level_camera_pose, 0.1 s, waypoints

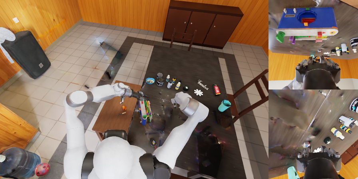R 518 1037 748, 45 71 54, -30 -45 84, 36. L 146 951 674, 86 51 8, -10 2 99, 28. Camera 1162, 2 77 63, 100 -2 0
R630759437545571554470455584036 L537738419586551508490502599028

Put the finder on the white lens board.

R649762441552556565448460575036 L536738419586551508490502599030
